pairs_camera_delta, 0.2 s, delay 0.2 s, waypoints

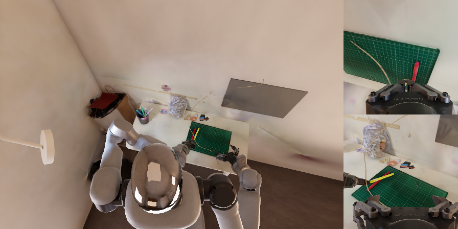R 310 201 1222, -23 -39 89, 96 -26 13, 102. L 149 178 1363, 41 -20 89, -91 -11 40, 5. Camera 1330, -2 -49 -87

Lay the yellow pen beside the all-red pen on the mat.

L: position x=+4 y=+28 z=+24 rotation rx=-0.5 ry=-0.4 rz=-0.4 grip=-5
